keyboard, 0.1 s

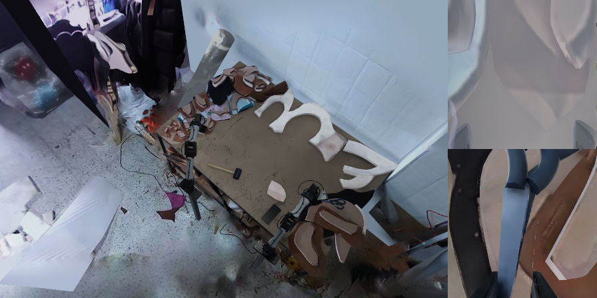R 760 2372 749, 73 68 -3, 1 -6 -100, 22. L -200 2440 1440, 15 92 35, 92 0 -39, 67. Camera 2525, 0 89 45, 100 0 0

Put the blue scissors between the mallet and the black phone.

R> a10 r3 w5 q2 x10 L> d1 r6 s4 x10
